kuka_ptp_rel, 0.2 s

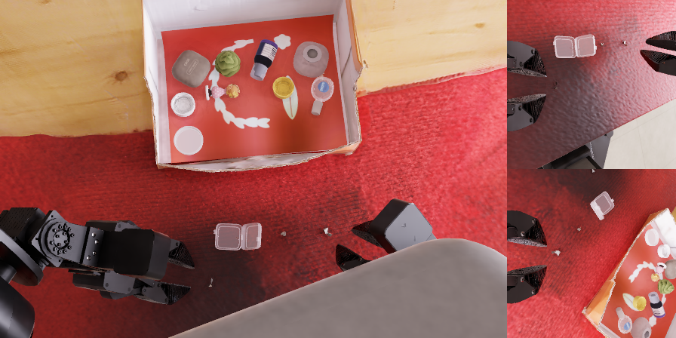R joints 30 -30 18 -140 -1 60 15, 259 -122 43, 44 37 -82, 65 -76 1, 25. L joints 2 50 -35 -118 -15 20 -65, 236 105 42, -15 -55 -82, -97 26 1, 23. Camera 152 21 907, 25 -3 -97, -11 -99 0

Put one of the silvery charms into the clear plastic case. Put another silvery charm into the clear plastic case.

R: PTP_REL {A1 -1.43, A2 0.69, A3 1.29, A4 1.81, A5 0.22, A6 -0.43, A7 -0.42}
R: GRIP(24.3)
L: PTP_REL {A1 -0.30, A2 -1.18, A3 -1.06, A4 1.01, A5 -1.02, A6 -0.06, A7 0.43}
L: GRIP(24.0)
